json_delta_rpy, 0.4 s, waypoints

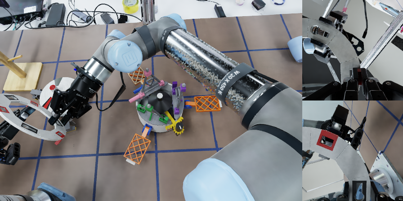R 370 288 258, -70 65 -30, 8 -34 -94, 34. L 410 373 272, 64 -76 13, 68 48 -55, 9. Camera 171 -8 803, 42 2 -91, -4 -100 -4

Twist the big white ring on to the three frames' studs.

{"right": {"position": {"x": 0.1, "y": 0.0, "z": -0.1}, "rotation": {"roll": -0.4, "pitch": 0.6, "yaw": -0.5}, "grip": 0.00}, "left": {"position": {"x": -0.6, "y": -0.5, "z": 0.4}, "rotation": {"roll": -0.3, "pitch": -0.4, "yaw": 0.1}, "grip": 0.28}}
